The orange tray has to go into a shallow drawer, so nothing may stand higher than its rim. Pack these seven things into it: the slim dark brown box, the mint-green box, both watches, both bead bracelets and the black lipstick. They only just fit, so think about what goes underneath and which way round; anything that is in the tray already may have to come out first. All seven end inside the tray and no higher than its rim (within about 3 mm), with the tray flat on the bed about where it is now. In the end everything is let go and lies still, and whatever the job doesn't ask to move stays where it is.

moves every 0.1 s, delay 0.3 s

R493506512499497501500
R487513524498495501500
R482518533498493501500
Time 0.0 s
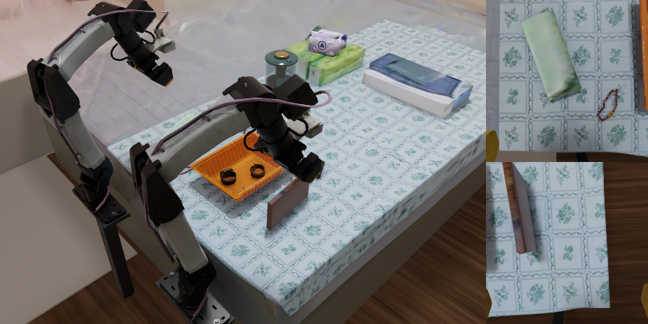C539 R529658444535588531566500425095 L438659548534589530568499427094

R482518535498494501494
R484515534499496500494
R486514534499497499500
R486517535499497500500
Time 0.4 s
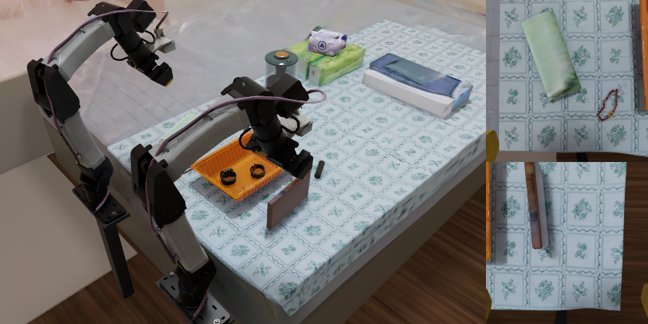C539 R523664453528591531574500433092 L438659548534589530568499427094

R487519536499497500500
R487520536499497500500
R487519537499496500493
R487519537498496500493
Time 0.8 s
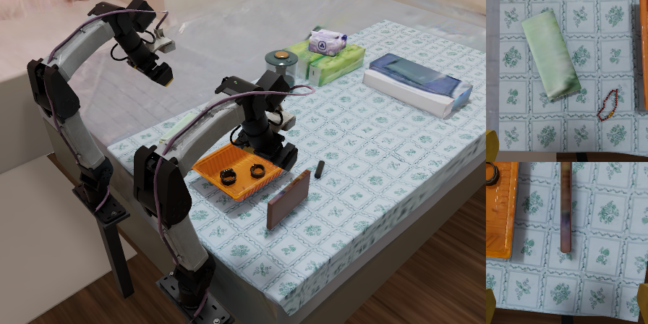C539 R516669464524592532580500440089 L438659548534589530568499427094

R486518538498496500500
R485519537498496500500
R485518537499496500500
R485517537499496500500
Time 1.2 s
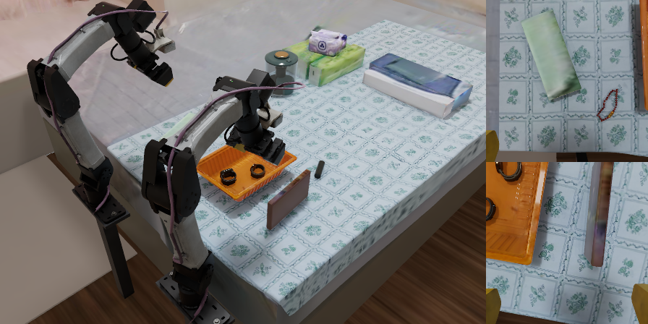C539 R510675476520593531584499446082 L438659548534589530568499427094

R485517538499495500494
R484516540500495500494
R484513541501494500500
R484511542501494500500
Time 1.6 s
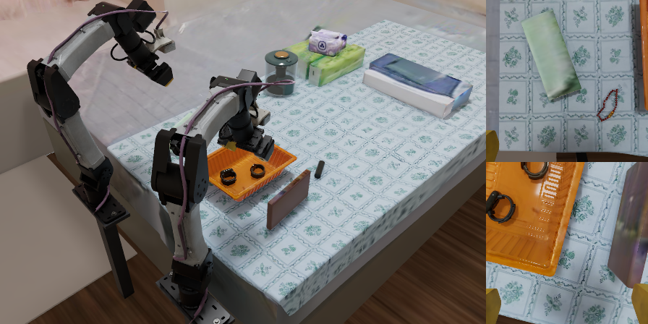C539 R503683486516595528588499453080 L438659548534589530568499427094

R484511542501494500500
R483512541501494500500
R482516539500494501493
R481519538500494501493
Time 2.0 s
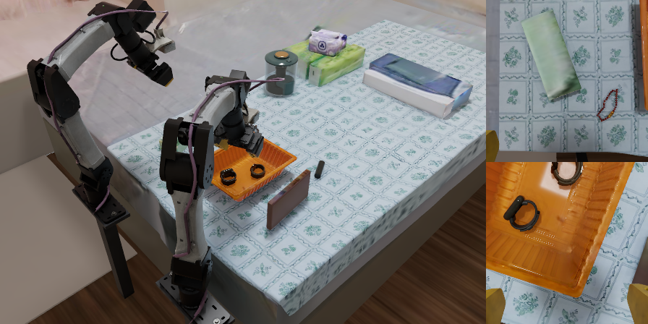C539 R497689498512596527592499461077 L438659548534589530568499427094

R482520537500494501500
R486524529501496501500
R490524522501497501500
R494523516
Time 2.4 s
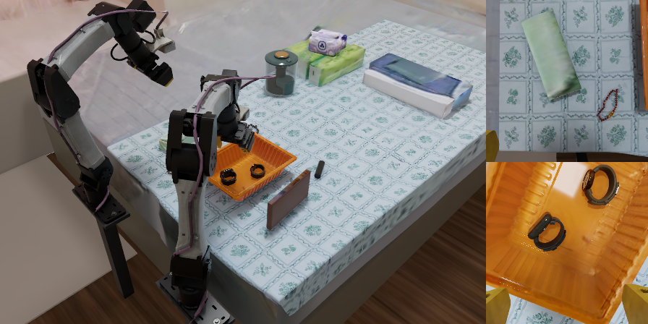C539 R492696509509596525595499468070 L438659548534589530568499427094

R496519510
R496520506
R496519504
R496520503
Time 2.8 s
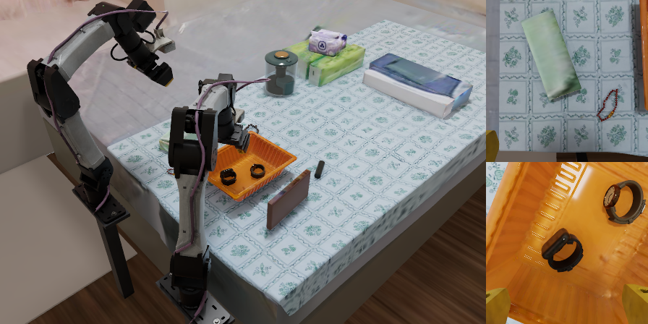C539 R490702514508596526596500470070 L438659548534589530568499427094

R496518503
R496517503
R497516503
R497516502
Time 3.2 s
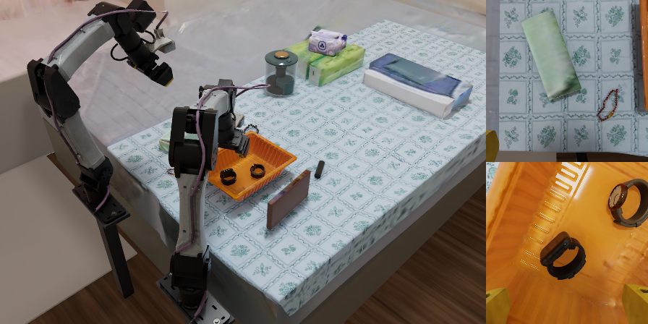C539 R490706514508596527596500471070 L438659548534589530568499427094

R496516502
R497514502
R496511502
R496509501
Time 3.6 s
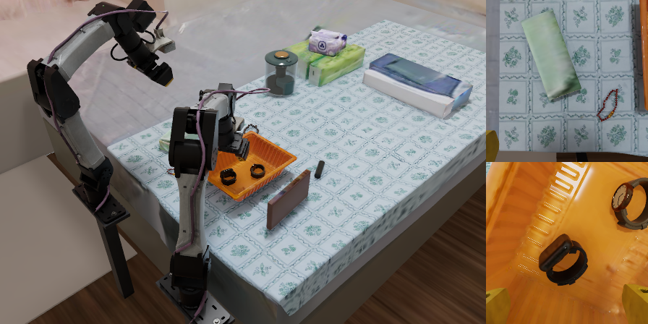C539 R490708514509596527596500471070 L438659548534589530568499427094

R496508500
R496508500
R496507500
R496507500
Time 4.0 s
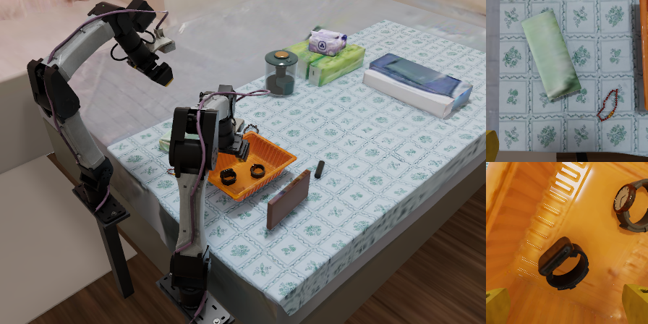C539 R490710515509596528596500471070 L438659548534589530568499427094

R496507500
R496507500
R496507500
R496507500
R497506500
R498505499
R500503499
hold
